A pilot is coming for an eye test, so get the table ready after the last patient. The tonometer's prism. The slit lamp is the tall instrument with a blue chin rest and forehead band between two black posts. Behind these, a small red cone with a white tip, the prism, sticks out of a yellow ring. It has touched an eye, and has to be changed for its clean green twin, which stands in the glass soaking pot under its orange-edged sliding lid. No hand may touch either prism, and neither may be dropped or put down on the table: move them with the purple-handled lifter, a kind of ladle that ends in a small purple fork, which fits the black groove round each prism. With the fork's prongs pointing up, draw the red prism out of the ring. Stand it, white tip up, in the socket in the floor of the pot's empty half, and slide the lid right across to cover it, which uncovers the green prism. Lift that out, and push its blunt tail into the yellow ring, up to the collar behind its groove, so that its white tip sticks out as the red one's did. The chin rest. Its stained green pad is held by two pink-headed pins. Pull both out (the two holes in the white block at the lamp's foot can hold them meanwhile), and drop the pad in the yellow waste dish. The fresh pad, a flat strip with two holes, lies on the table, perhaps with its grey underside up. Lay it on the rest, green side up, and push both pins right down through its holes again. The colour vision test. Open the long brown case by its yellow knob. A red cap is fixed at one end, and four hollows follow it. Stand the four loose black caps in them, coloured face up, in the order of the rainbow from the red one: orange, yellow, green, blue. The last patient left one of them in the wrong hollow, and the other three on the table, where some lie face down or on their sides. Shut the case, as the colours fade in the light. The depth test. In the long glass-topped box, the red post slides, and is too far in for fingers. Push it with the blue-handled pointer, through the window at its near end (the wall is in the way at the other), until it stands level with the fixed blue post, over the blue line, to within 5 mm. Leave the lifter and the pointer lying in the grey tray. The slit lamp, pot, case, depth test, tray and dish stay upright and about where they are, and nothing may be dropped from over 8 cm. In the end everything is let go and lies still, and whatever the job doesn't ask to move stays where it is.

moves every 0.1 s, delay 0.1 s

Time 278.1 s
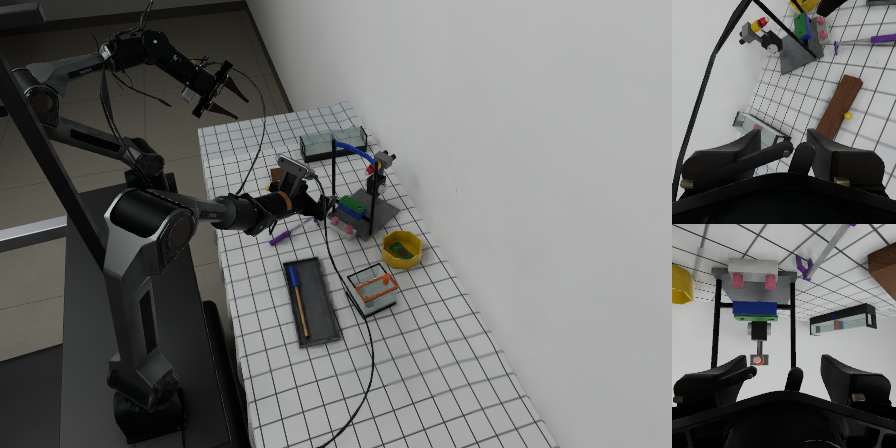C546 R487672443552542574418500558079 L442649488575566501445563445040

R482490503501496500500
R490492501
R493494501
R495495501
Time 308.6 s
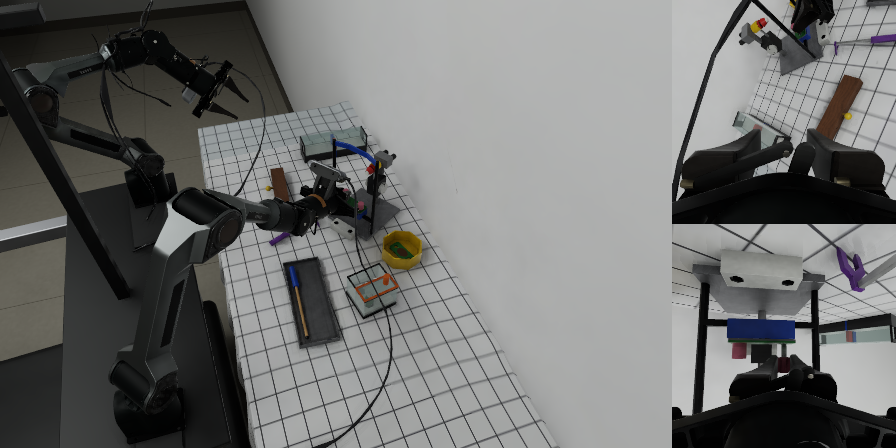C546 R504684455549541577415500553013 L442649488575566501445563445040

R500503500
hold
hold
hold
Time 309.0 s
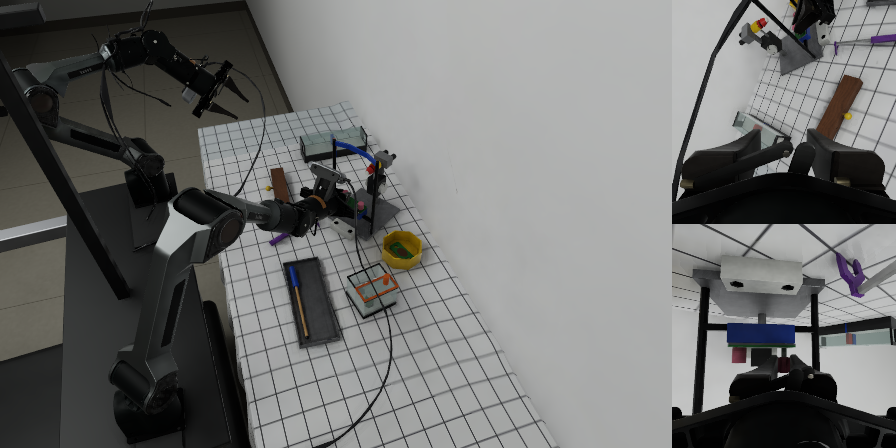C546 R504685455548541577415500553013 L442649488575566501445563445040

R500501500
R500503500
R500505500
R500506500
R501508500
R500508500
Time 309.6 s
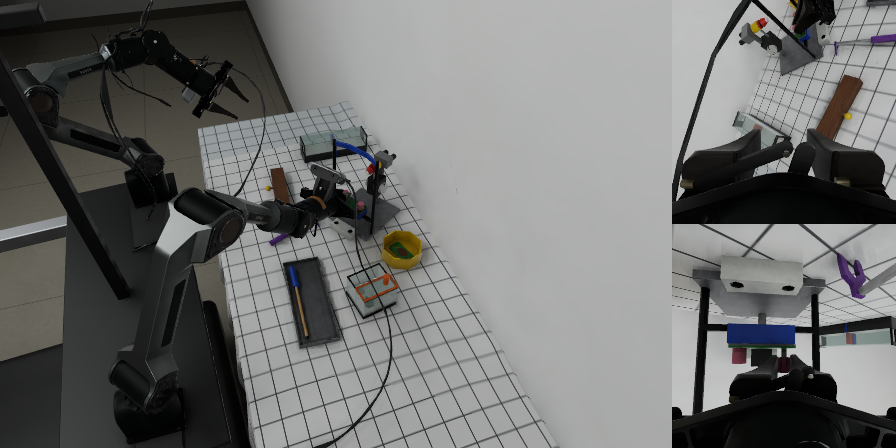C546 R504685455549540577415500553013 L442649488575566501445563445040

R500508500
R500507500
R500507500
R500507500
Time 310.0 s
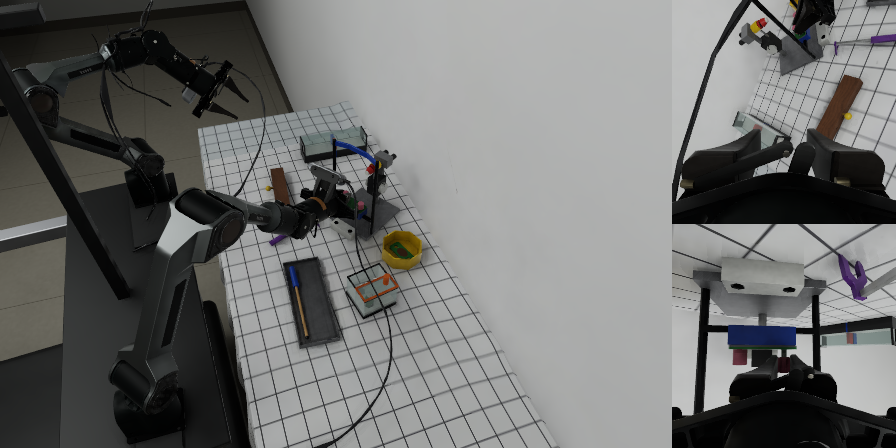C546 R504685455549540578415500553013 L442649488575566501445563445040

R500507500
R500507500
R500504500
hold
hold
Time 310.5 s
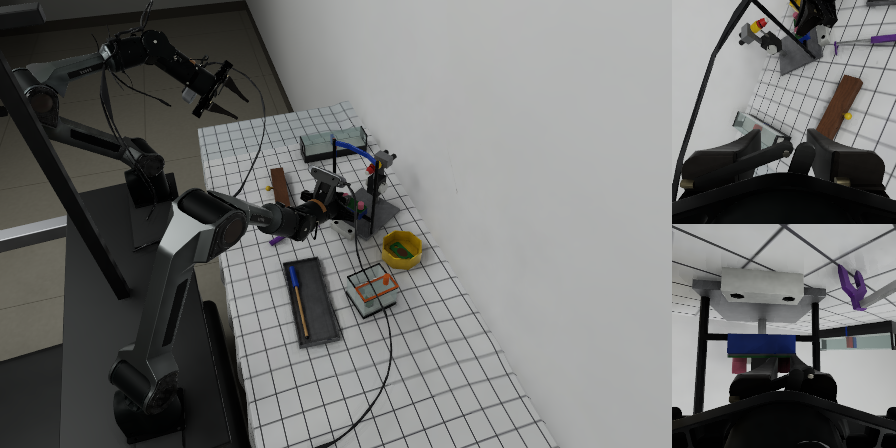C546 R504687455549540577415500553013 L442649488575566501445563445040

R500500500500500500514
R500500500500500500512
R500500500500500500510
R500497500
R500496500
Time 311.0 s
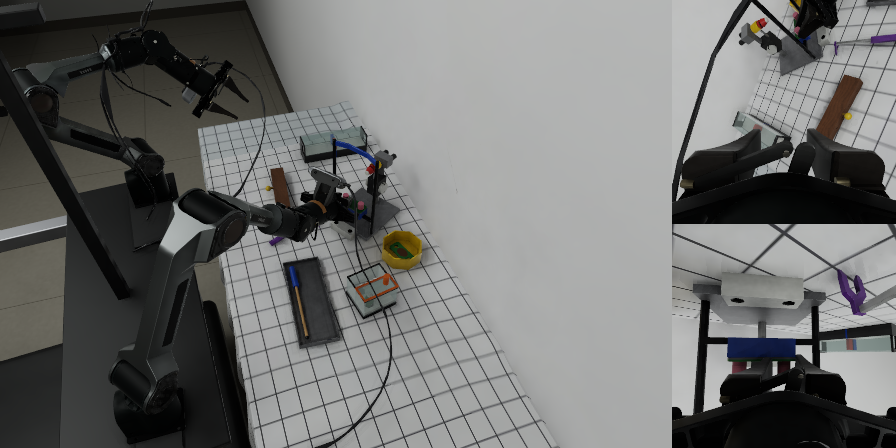C546 R504688455548541577415500553024 L442649488575566501445563445040

R500497500
R500497500
R500497500
R500497500
R500497500
R500498500
R500498500
R500498500
R500498500
hold
R499496499 L502502499500502501500
R499495498 L503504497501504503500
R496489494 L508510494503509507500
R494485491 L512516491504515512500
R485478488499499499500 L518525488508521517487
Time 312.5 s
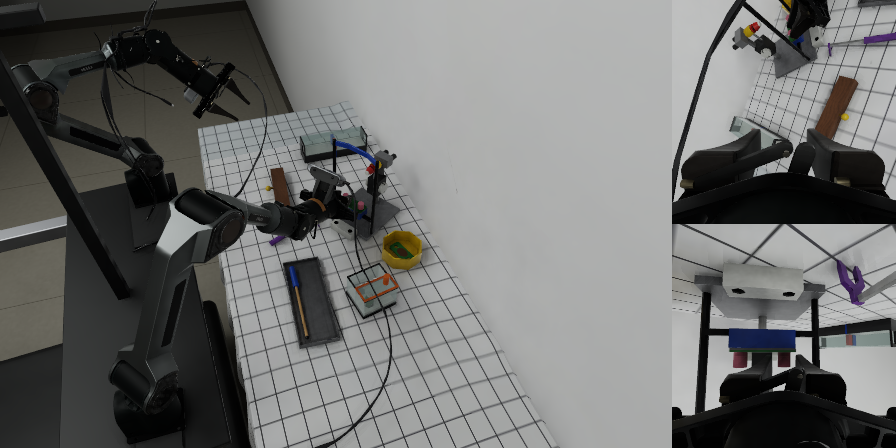C546 R504685454549540578415500553025 L444650486572569497439561450040

R477474487499498498500 L521530486510525519487
R462471484499495495500 L524534481513528520493
R448470484498493492500 L526536478515530519500
R437472478498491489500 L527538474518531517500
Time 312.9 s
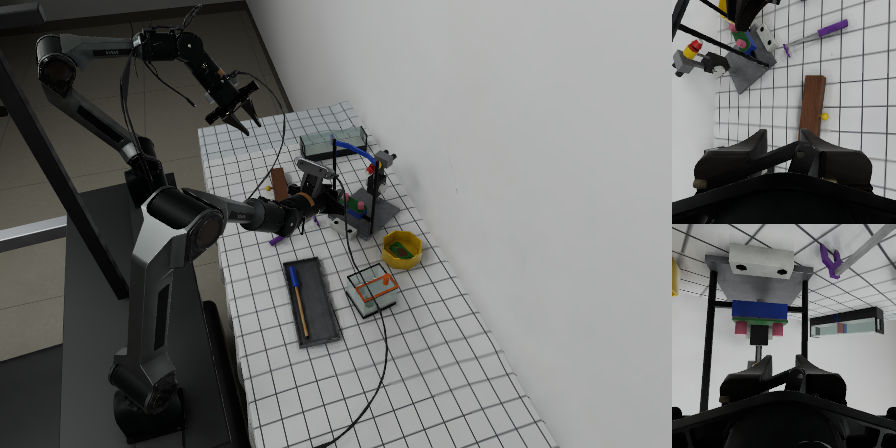C546 R496676449548539579414503551025 L450660480552584486416549477029

R434471473498491487500 L527537471519532515500
R436475463498491485500 L526538467520532513500
R438478457497492484500 L526538464520533512500
R444486448497493483500 L524538459520534509500
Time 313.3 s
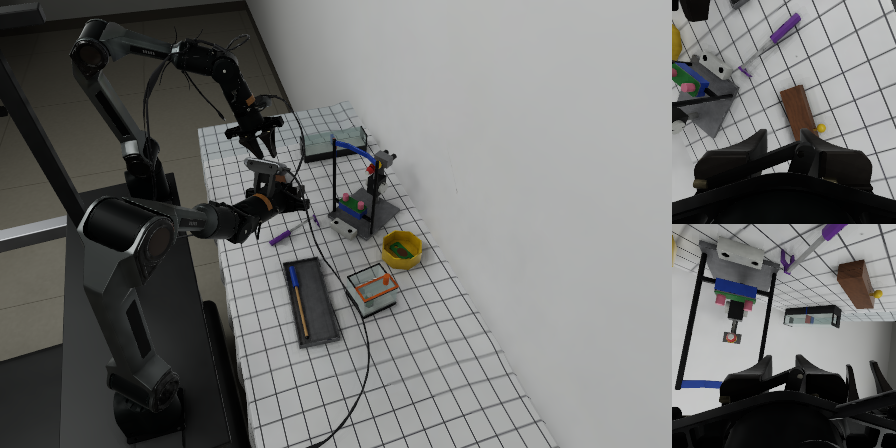C546 R474666438544535583410517540025 L458672470530594487407532519029

R448492443496493483500 L522538456520534508500
R458501438495494483500 L519537453520533505500
R464507437494495482500 L516536452519532504500
R474512441493496484500 L512532456516529502500
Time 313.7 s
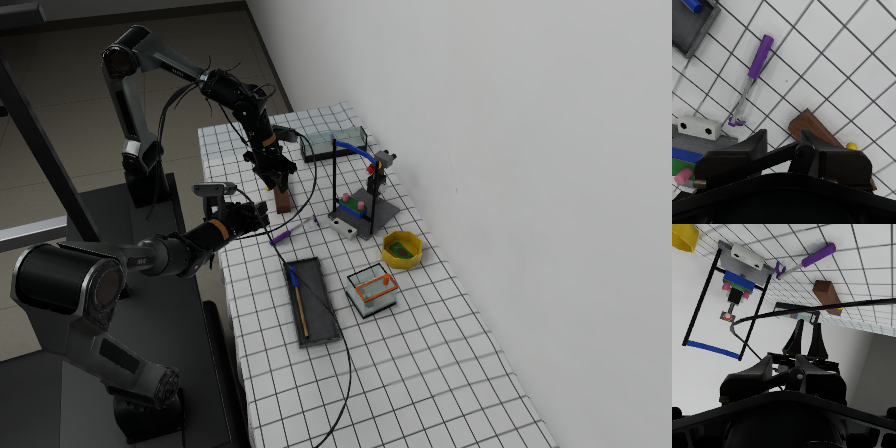C546 R457663419542531585412535531025 L464685455517598498420515558029

R482514446493497485500 L510528460514526501500
R489514458495498489500 L507522468511520500500
R493513467496499491500 L505517474509516499500
R496509479497499494500 L504511483506511499500
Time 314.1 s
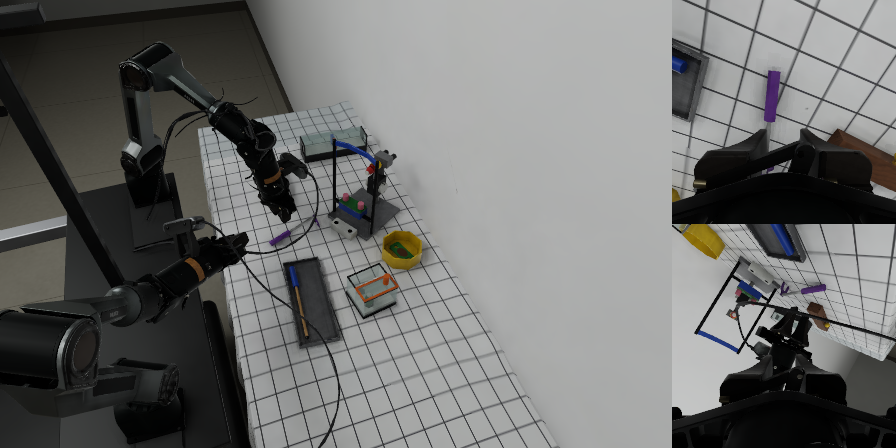C546 R450668402543531585417550524025 L467694442516598508439503579029

R499505487498500495500 L503507489504507499500
R500503494 L503504494502504499500
R500501497 L502502497502502499500
L502502498
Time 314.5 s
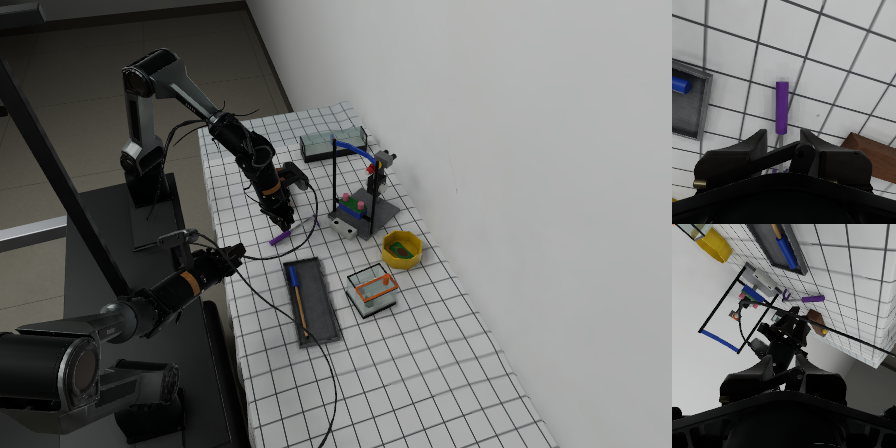C546 R449669397545530584420555523025 L467696439516598510444500583029

L502501499
L501501499
hold
hold
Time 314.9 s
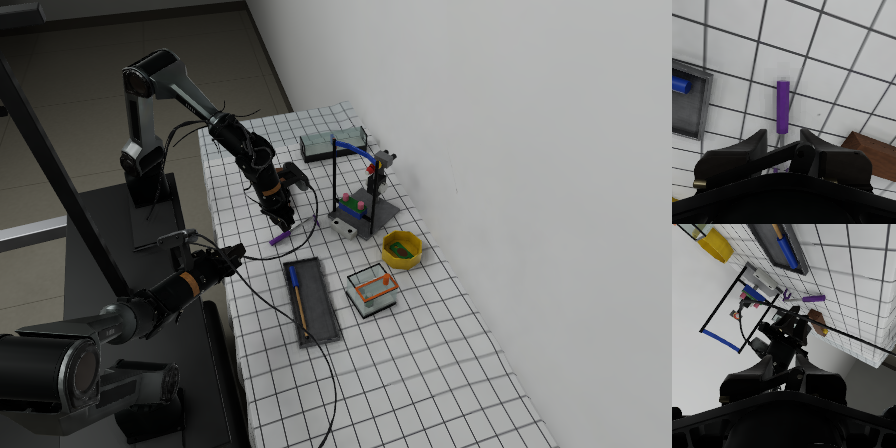C546 R449669397545530584420555523025 L467696439517598511445500583029

hold
hold
hold
hold
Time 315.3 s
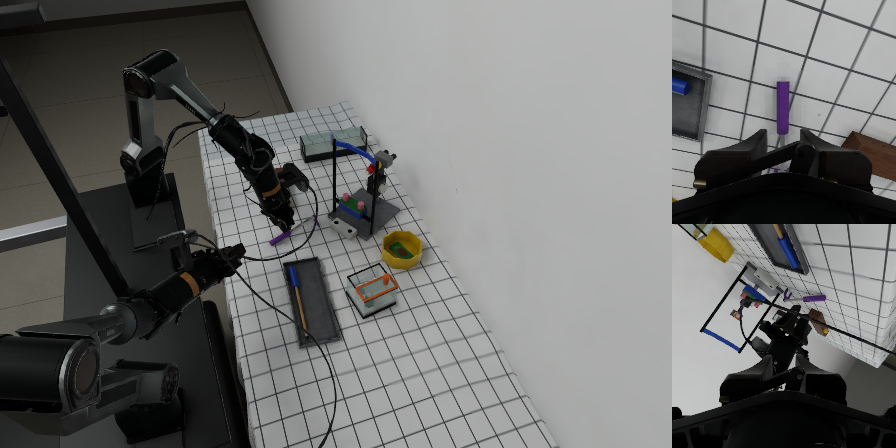C546 R450669397545530584420555523025 L467696439517598512445499584029

L502505501
L503509502
L503517503
L503523504
L501525506
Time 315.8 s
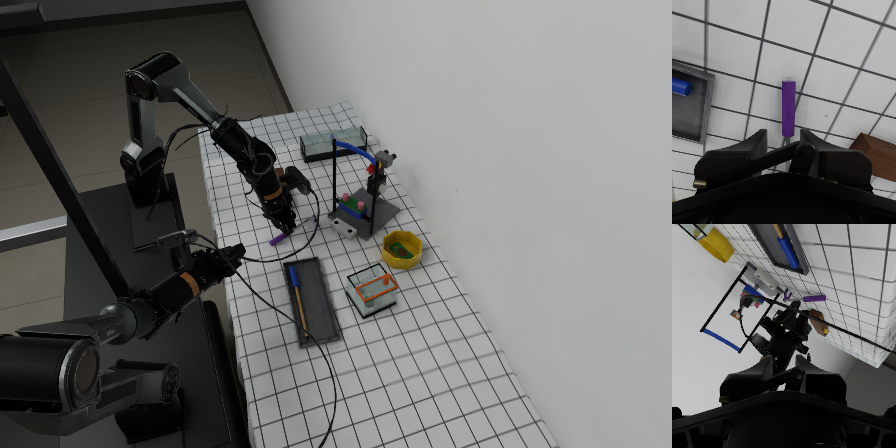C546 R450669397545530584420555523025 L469699438518598511446501584029

L499524506500498501500
L498517506
L498512506
L497508506
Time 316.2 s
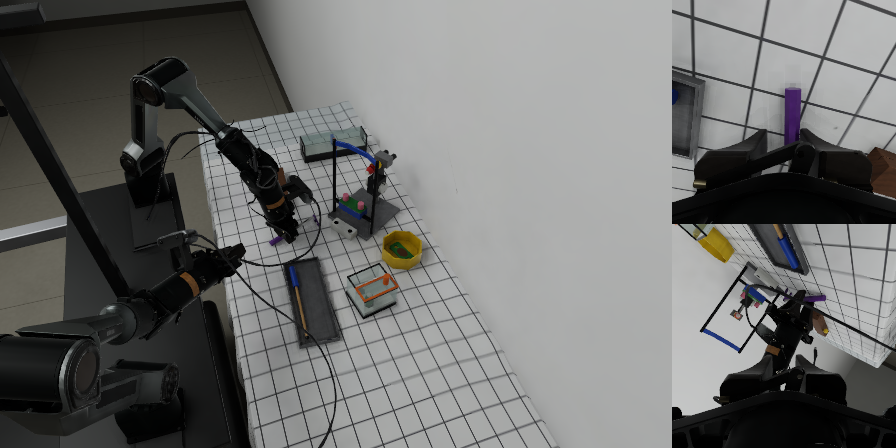C546 R450669397545530584420555523025 L470705438518598510446501584029

L497505506
L496504506
L496504506
L496504506
L496504506
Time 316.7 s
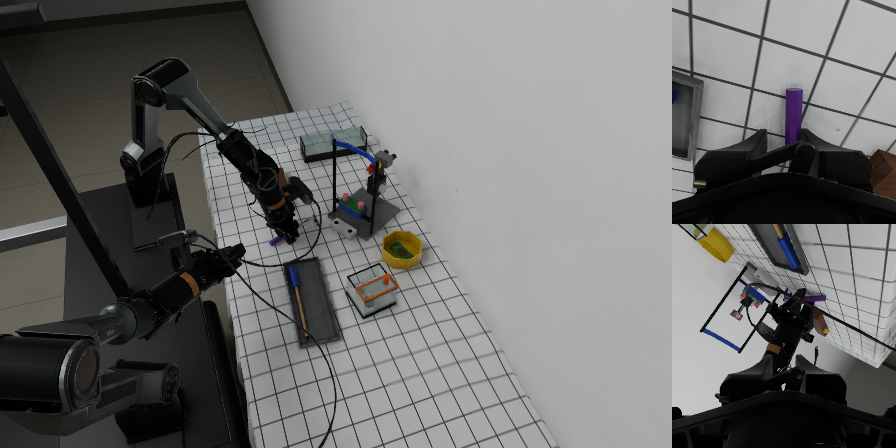C546 R450669397545530584420555523025 L470706438519598510445502584029

L497503505
L498501503
hold
hold
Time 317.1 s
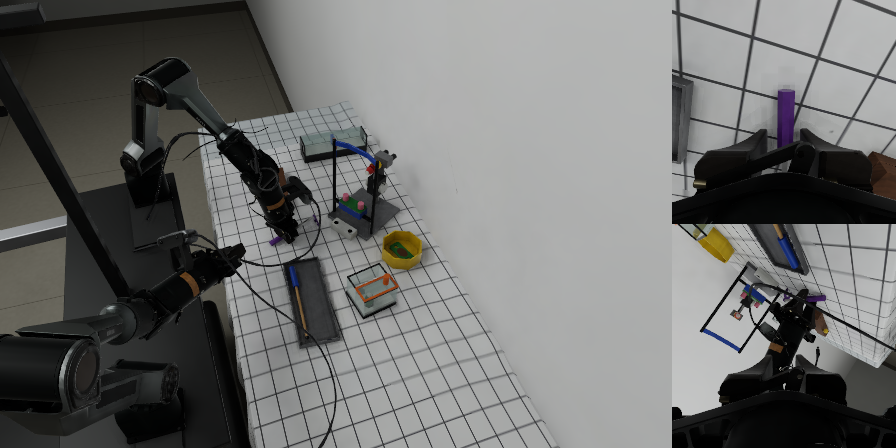C546 R450669397545530584420555523025 L469707439518598511445501583029

L500500500500500500471
L500500500500500500471
L500500500500500500485
L500500500500500500488
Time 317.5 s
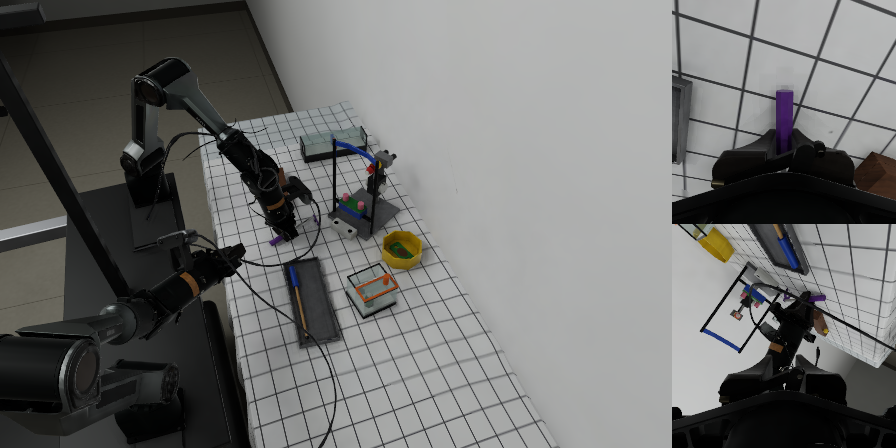C546 R450669397545530584420555523025 L469707439517598511445500583012

L500500500500500500488
L500500500500500500488
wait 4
L500496500
L500493500
L500484500
L501475500
L498468498498500501490
L495464496496500502490
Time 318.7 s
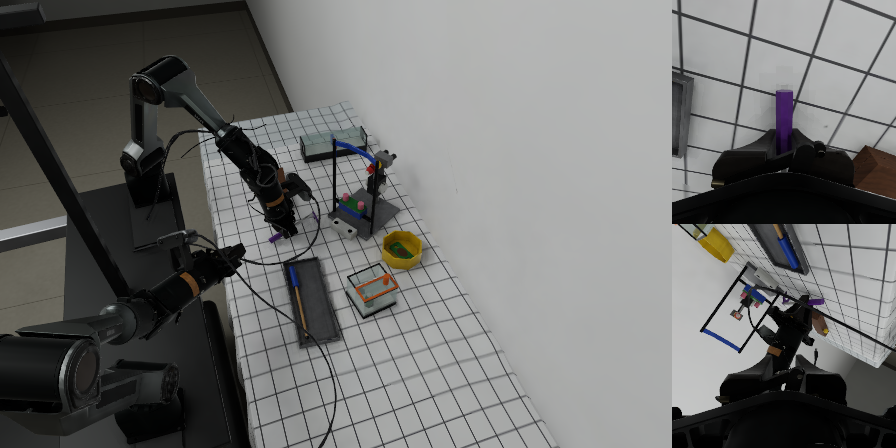C546 R450669397545530584420555523025 L469704440517598512445500583012

L480467490490499507490
L467470486484499512490
L454473477476499517490
L444476472470499521490
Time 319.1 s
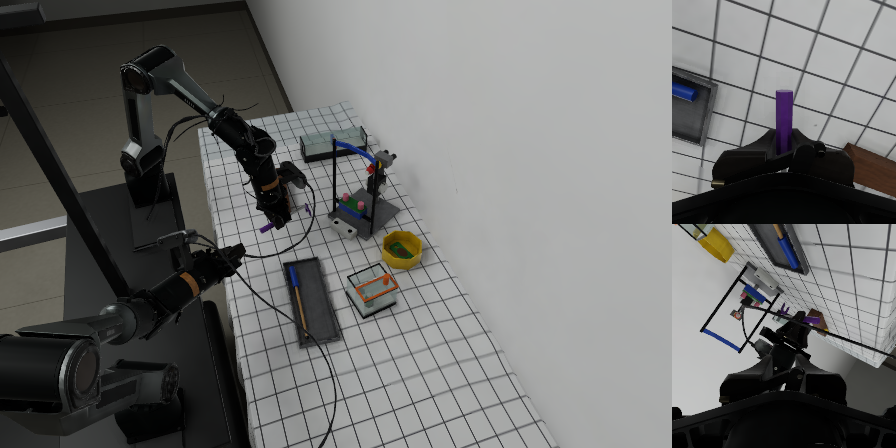C546 R450669397545530584420555523025 L463694437510600501443505582012

L444479465465499521490
L448480460461498519490
L464479456459495515490
L478477453459492511490
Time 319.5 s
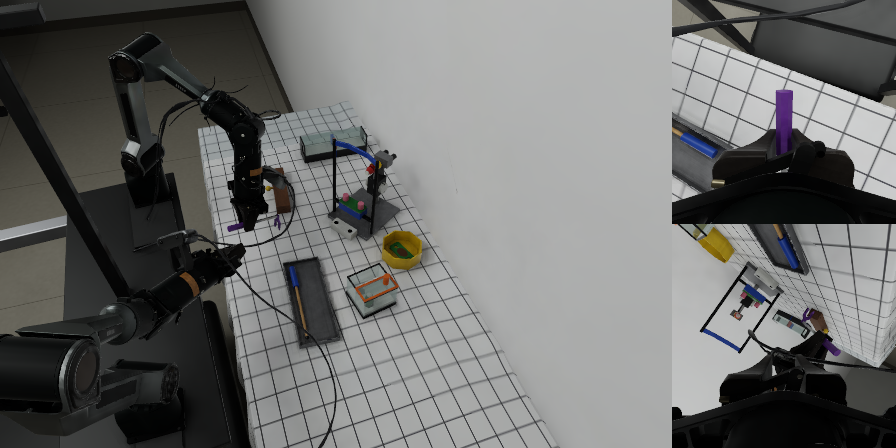C546 R450669397545530584420555523025 L446689428489593465436521574012

L499476453460487506490
L514475454461484502490
L529479461466483498490
L539484467472482496490
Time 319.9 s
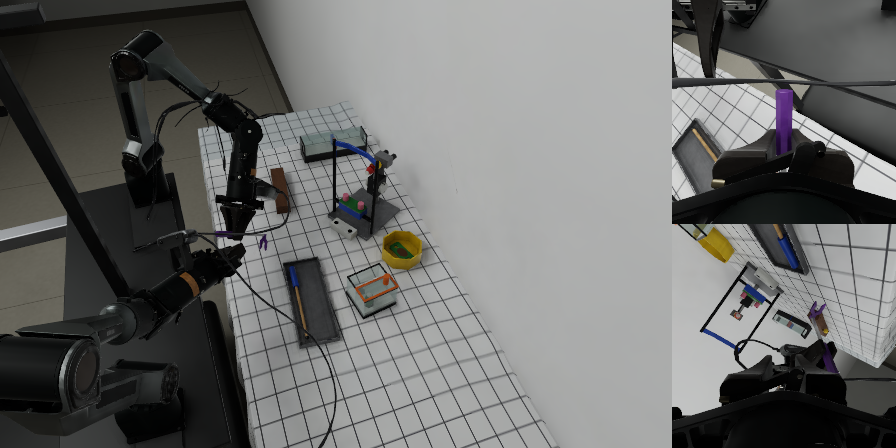C546 R450669397545530584420555523025 L445683414490569428424542550012

L538489476480485495490
L532491481485488495490
L522493488490492496490
L515494492493495497490
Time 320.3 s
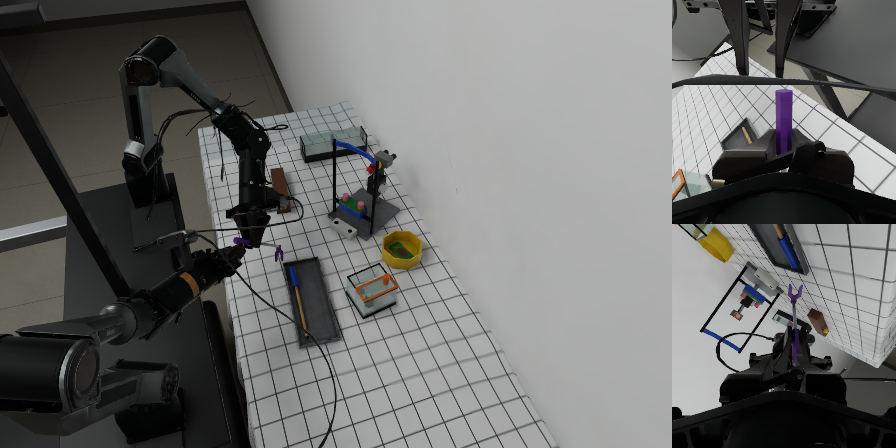C546 R450669397545530584420555523025 L455681407505553415419552528012

L509495495496498498490
L505496496497499498490
L504496497
L504495497
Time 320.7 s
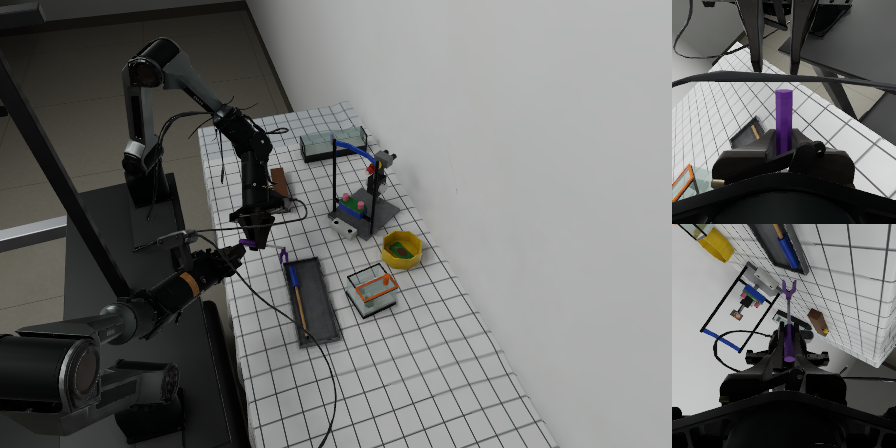C546 R450669397545530584420555523025 L458681406509550414419554523013

L503496498
L503496498
L502496498
L502497498
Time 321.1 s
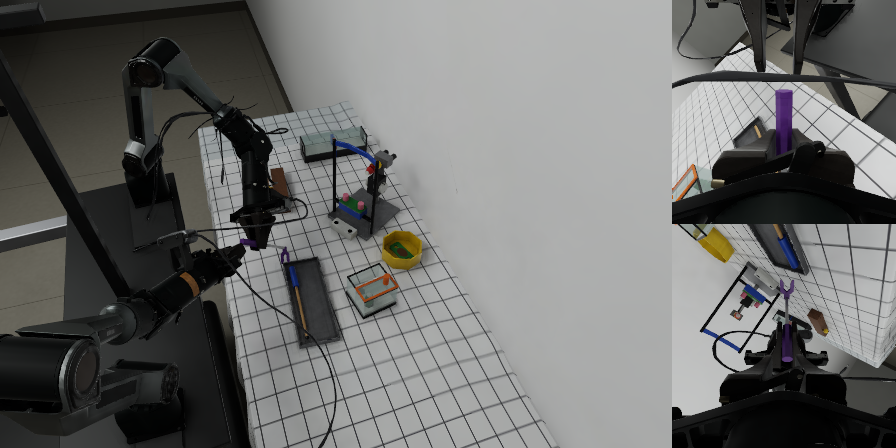C546 R450669397545530584420555523025 L458680406509549414419555523013

L501497499
L500498499
L500498499
L500498499
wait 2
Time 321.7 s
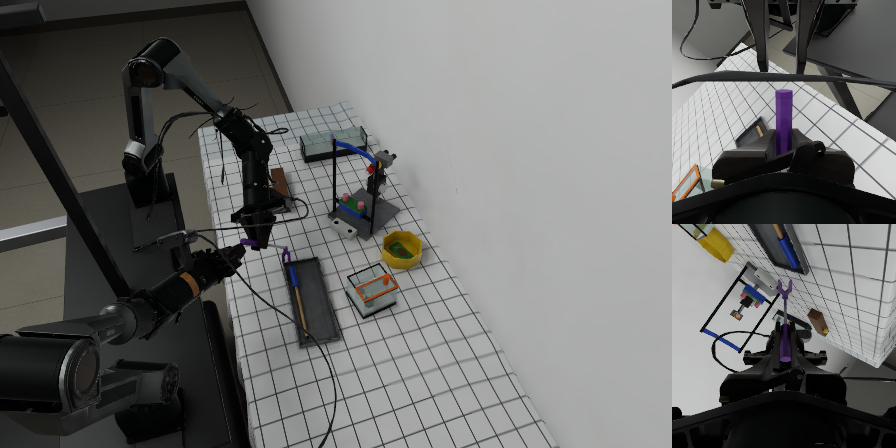C546 R450669397545530584420555523025 L459680405510549413420556522013

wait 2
R502501503
R505501505
R507502511502500500500
R510503516
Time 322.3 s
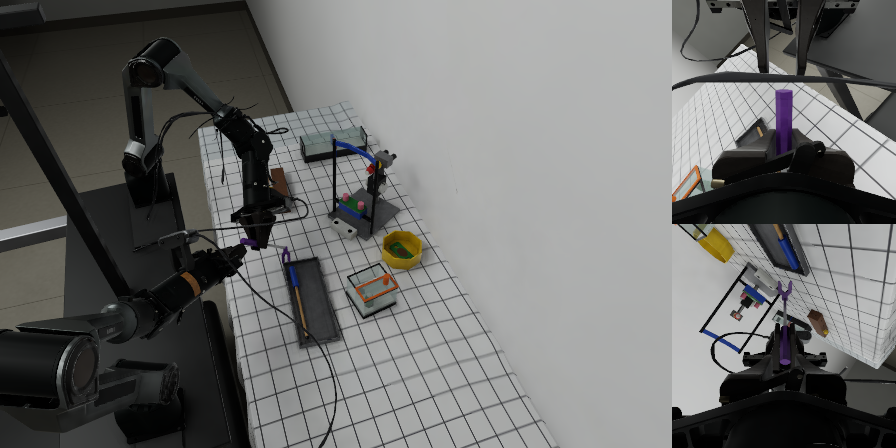C546 R450670397545530584420555523025 L458680405510549413420556522013

R510503520503499500500
R509501522504499500500
R508499520504499500500
R507498517503499500500
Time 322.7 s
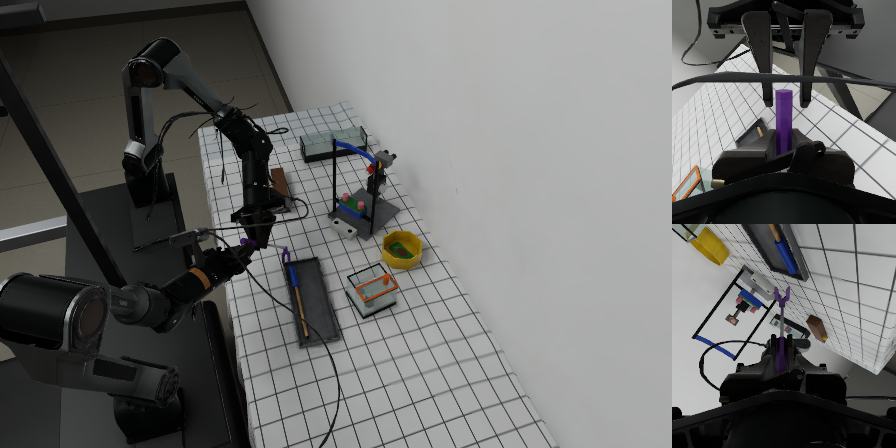C546 R453673402544531584420556522025 L458680405510549413420556522013

R506496512
R504496509
R503496506
R503496505
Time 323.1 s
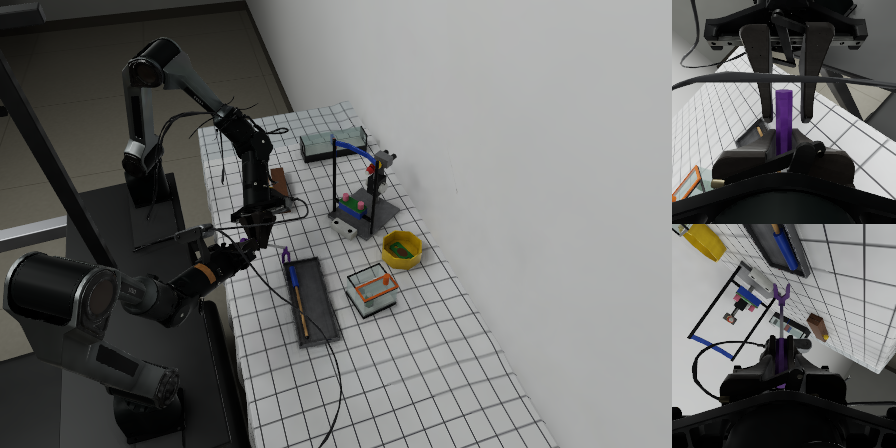C546 R454674405544530585420555521025 L458680405510549413420556522013

R503496504
R503495504
R503495504
R502496503
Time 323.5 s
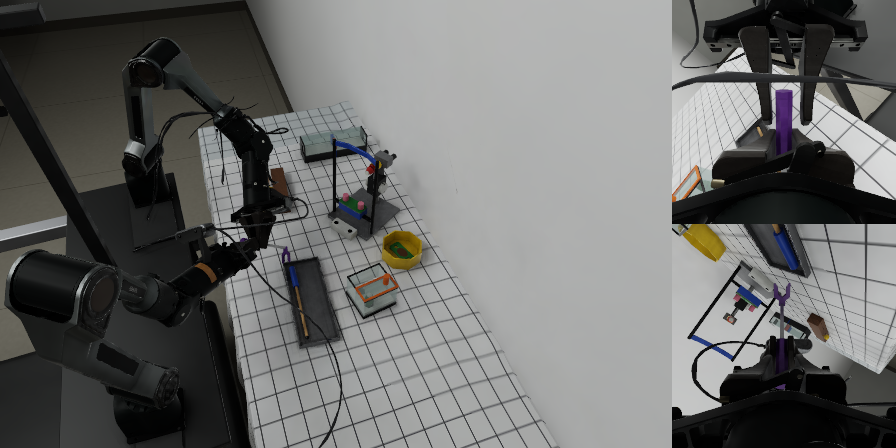C546 R454674406544530585420555522025 L458680405510549413420556522013

R501498502
hold
hold
R500500500501501500475
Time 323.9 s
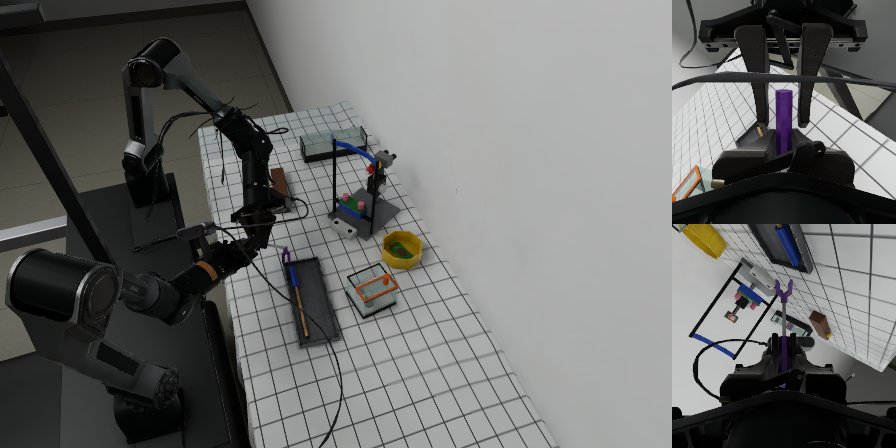C546 R455673406544529585420555523025 L458680405510549413420556522013

R500500500500501500475
R500500500500500500488
R500500499500500501488
R500500499500500501488
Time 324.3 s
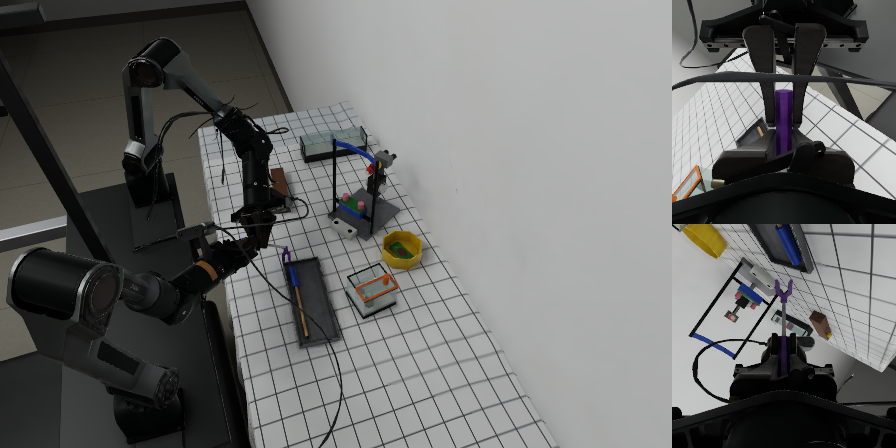C546 R455673406544529585420555523013 L459680405510549413420556522013

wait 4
L500500500500500500514
L500500500500500500512
L500500500500500500510
hold
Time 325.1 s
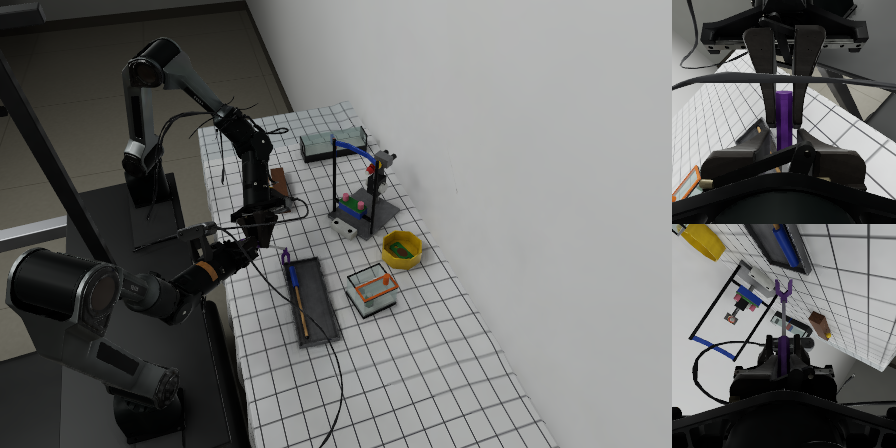C546 R455673406544530585419554523013 L458680405510549413420555522023

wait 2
L501500502
L501500503
L501498506
L501496510
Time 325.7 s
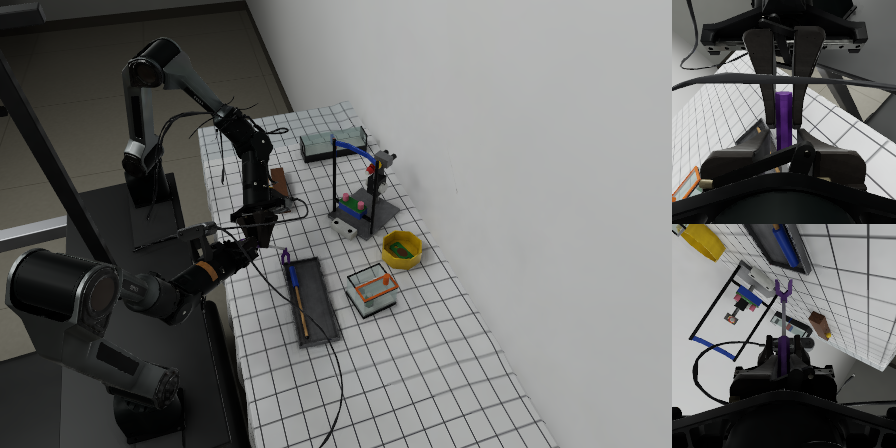C546 R455673406544530585419554523013 L458680405509548413420555522023

L500492516
L499489521
L498489522
L497490522
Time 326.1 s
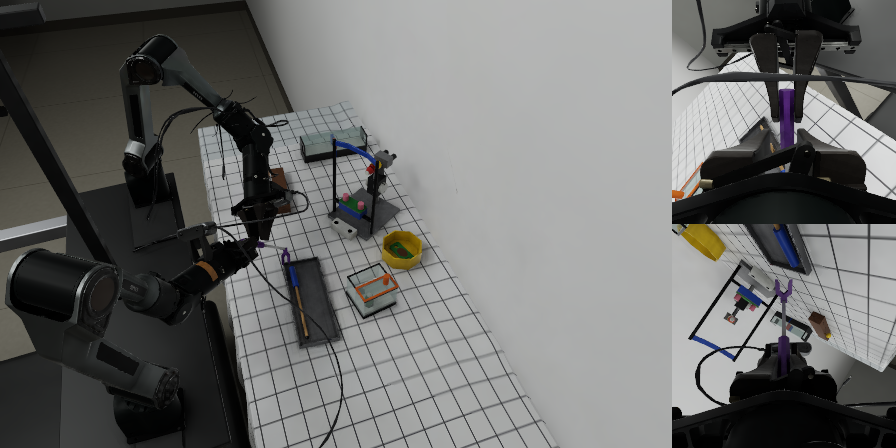C546 R455673406544530585419554523013 L459677409510548413421556522023

L497494518
L496497514
L497500509
L497501506
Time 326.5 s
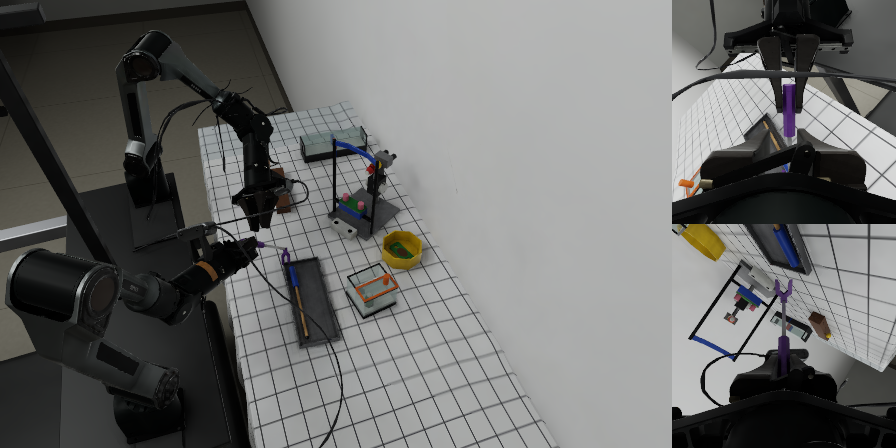C546 R455673406544530585419554523013 L459674414510548413421557522023

L497502504
L497502503
L497502503
L497502503
L498502502
L499501502
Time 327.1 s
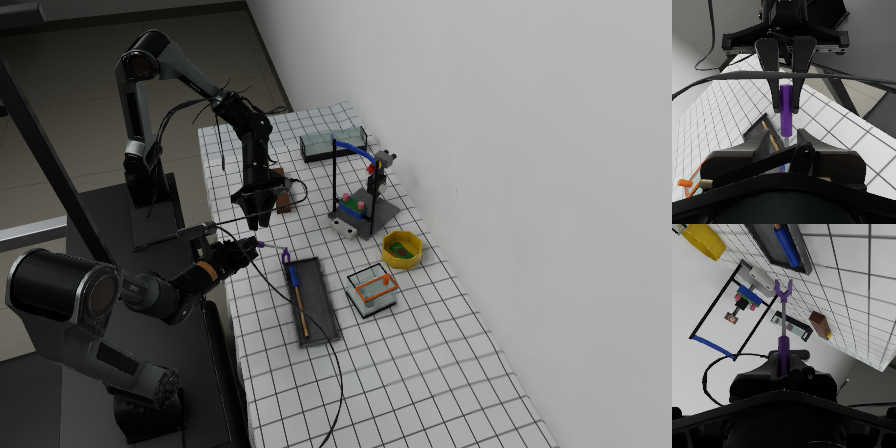C546 R455673406544529585419554523013 L458674415509548413420556522023

hold
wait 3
R501499501502501502490 L501499503501499499500
R503498501503503504490 L502497507
R507495502507507510490 L505492519504496495500
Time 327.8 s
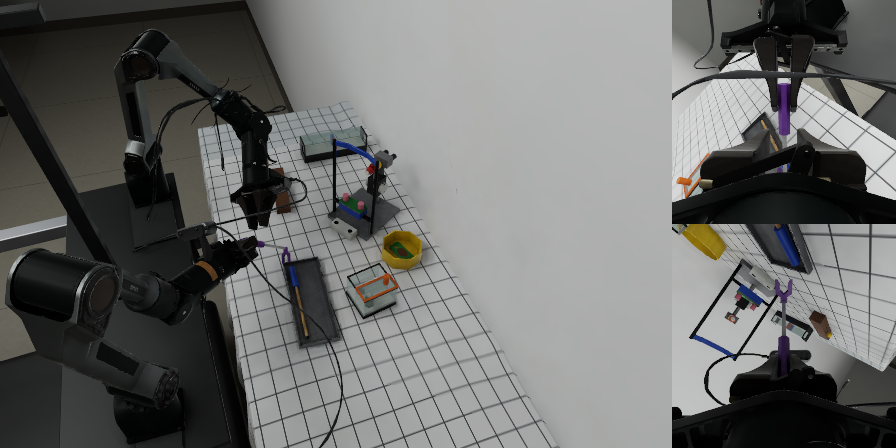C546 R455673406544529585419554524013 L458674415510548413420556522023

R511494503510510517490 L508488529506494492500
R516491504515514524490 L509483543509491488500
R518491505518517529490 L510481554512489486500
R519493505519518533490 L507480564516486484500
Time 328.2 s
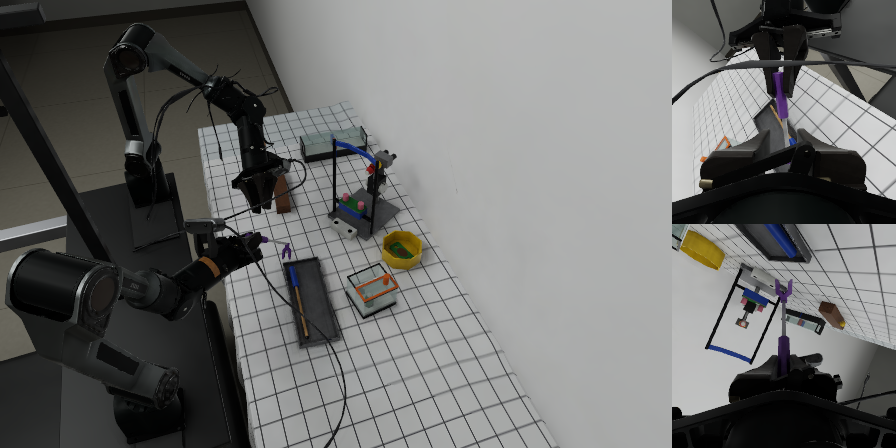C546 R458670407548526584415536538013 L459669425520552417424562521023

R520496504520519535490 L504479570518485483500
R518499504520519536490 L498480573521483483500
R518501504521519536490 L494481574523482484500
R518504503521519536490 L489482573525480485500
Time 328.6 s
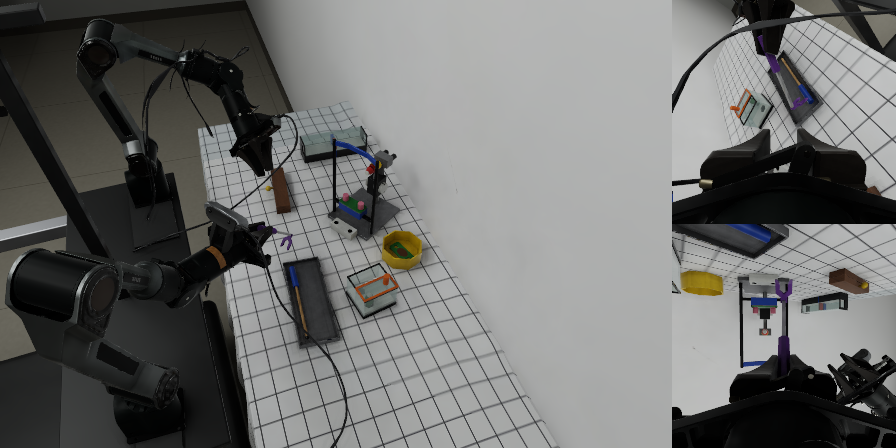C546 R464666409557525579420494560013 L459661448543560433434571522023

R516507504521518535490 L485482573526479486500
R515508504521518535490 L480483569526479488500
R515509504521518535490 L477484566526479490500
R515511504521518535490 L476486556524481492500
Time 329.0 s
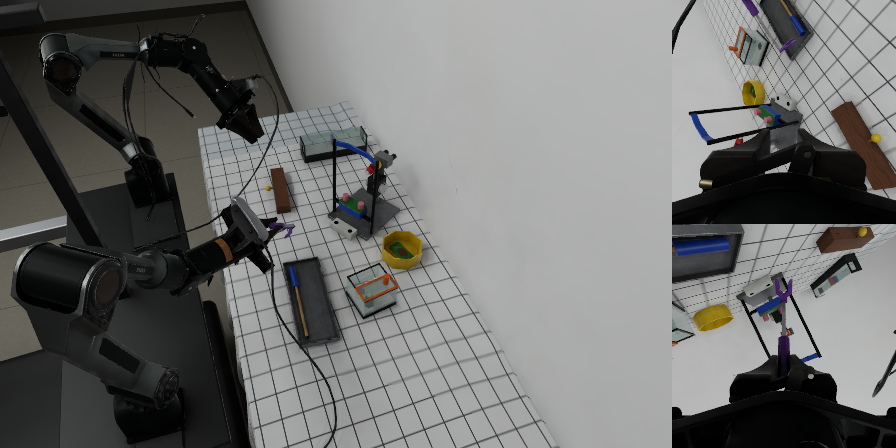C546 R469665410563527573443452567013 L453654470564567462439574529023

R514512504522519534490 L477487549522482493500
R513513504522519534490 L481490539518485495500
R512514504523519534490 L485491531514488496500
R511515504523519533490 L491494522510491497500
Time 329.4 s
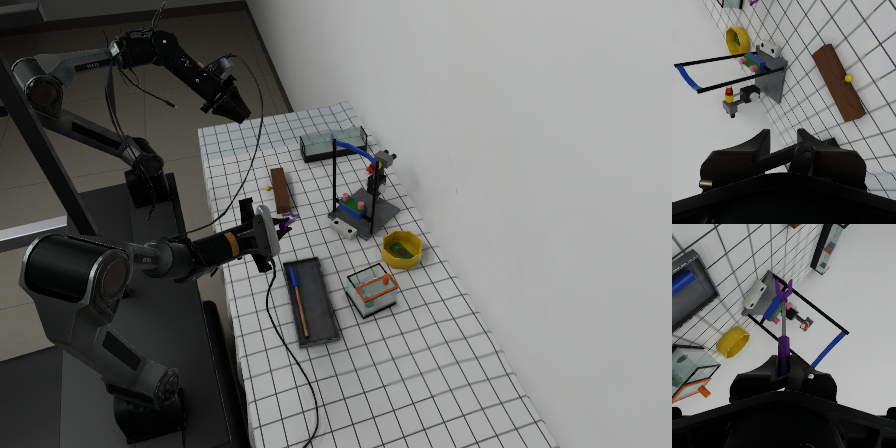C546 R474666411567532567480421558013 L445651484573568489439571534023

R511516504523519533490 L495495515507494498500
R510516504523520532490 L499497510504496498500
R509516505524520532490 L501497508503497498500
R508517505524521532490 L502497507502498498500
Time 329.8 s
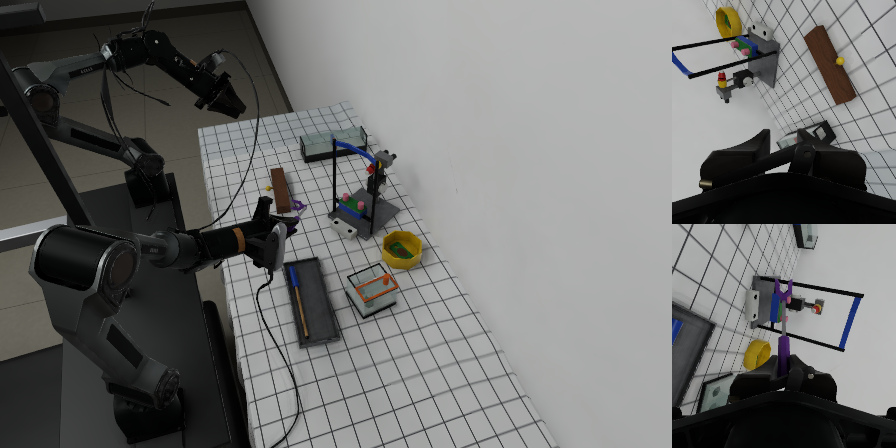C546 R478668413570537561519408533013 L442650487574568497437570535023

R507517506525521531490 L503497506502498498500
R507517506525521531490 L503497505
R506517506525521530490 L503497505
R505516506526521530490 L503497504
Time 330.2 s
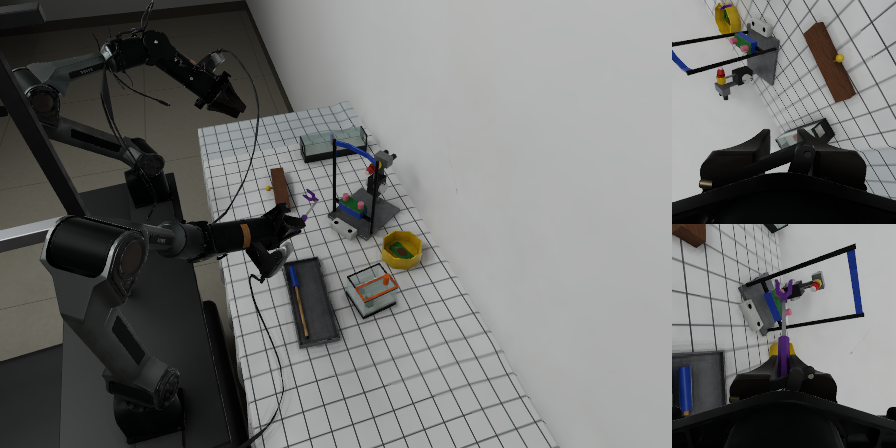C546 R480671414572542555552415498013 L442650488574567499437570534023

R504516507526521529490 L502498503
R504515507525521528490 L501499501
R503515508524520527490
R506515510519516522490
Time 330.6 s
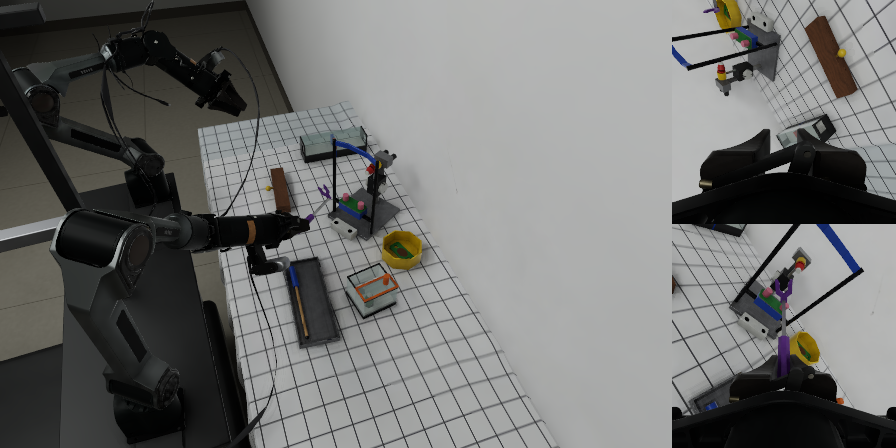C546 R482673416572547551568438461013 L442649489575567500438570534023

R509515513515512517490
R515515518508507511490
R519516521504503507490
R522516524501500504490
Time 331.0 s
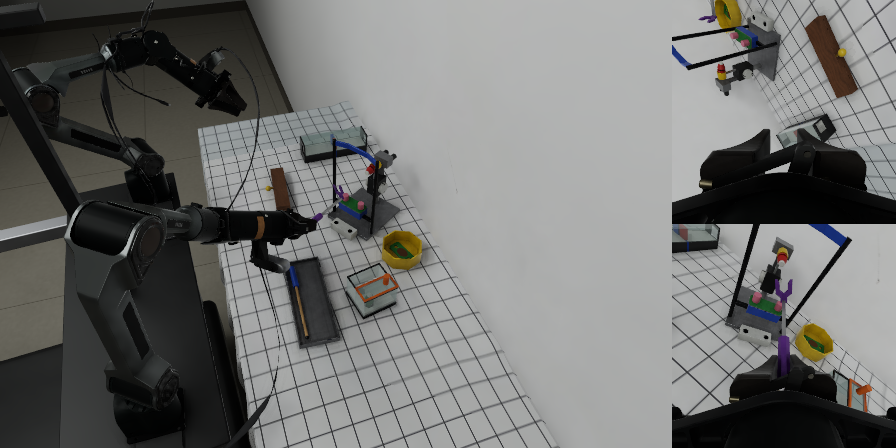C546 R486676420572549549569457442013 L442649489575566500438570534023

R523517525500499503490
R522516524499499503490
R520516523499499503490
R517514520499498502490
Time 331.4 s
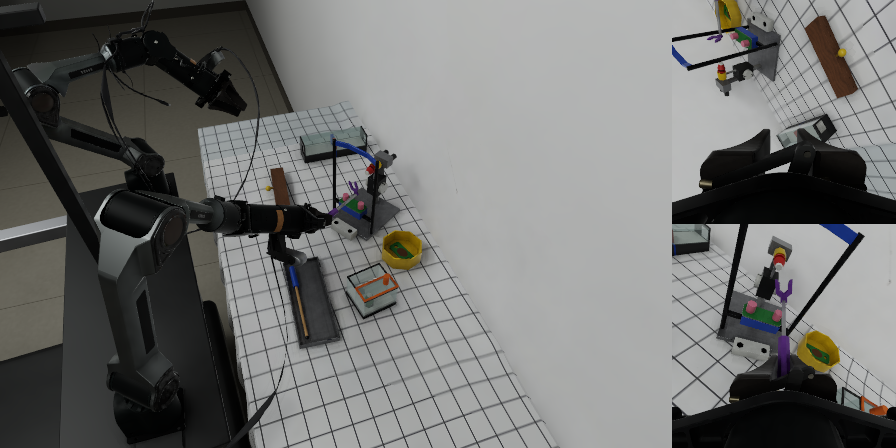C546 R494679427572550548569459440013 L443649489575566500438570535023

R515514518499498502490
R512513516499498502490
R511512514499498502490
R508511511498498502490
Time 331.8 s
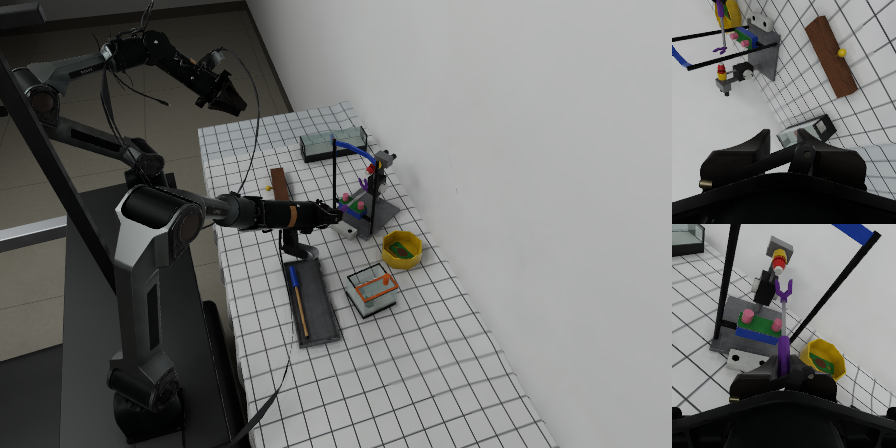C546 R500681433572550548569459440013 L443649489575566500438570535023

R506510509498498502490
R502509506498498502490
R500509503499499503490
R499509502499499503490
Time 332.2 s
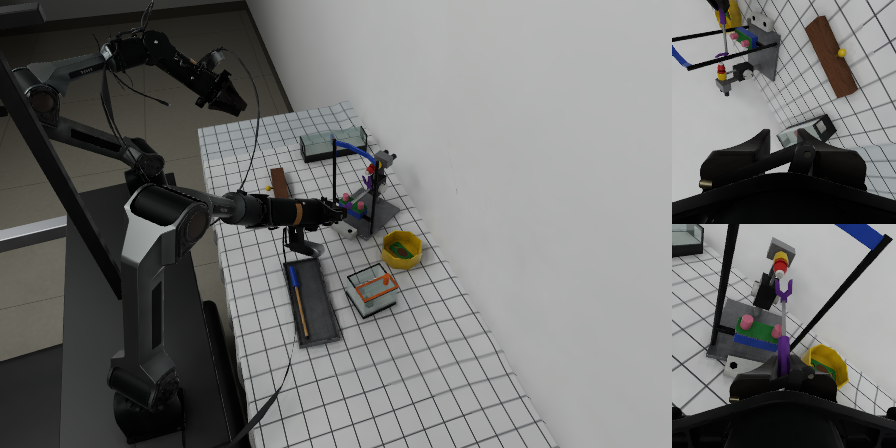C546 R502682435572550549569458441013 L443649489575566500438570535023

R499509502499499503490
R499509502499499503490
R499509501499499503490
R499507501
R499504501
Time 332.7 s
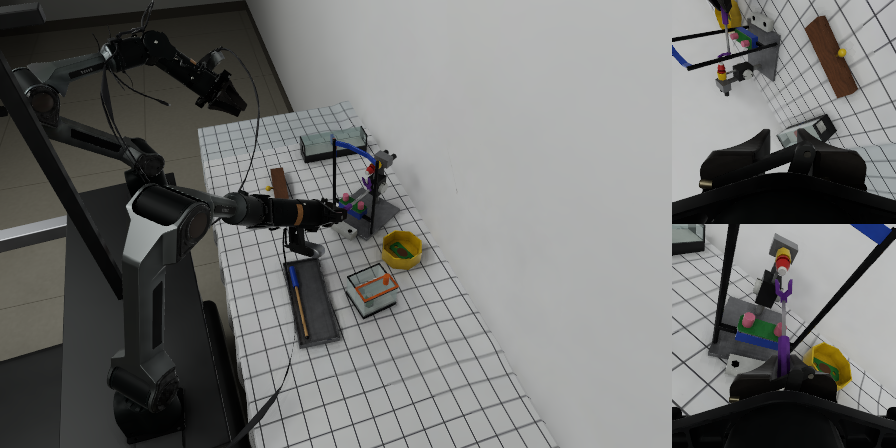C546 R502683435571551549570459442013 L443649489575566500438570535023

R499502501
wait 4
R501500501
R502500502
R503500504
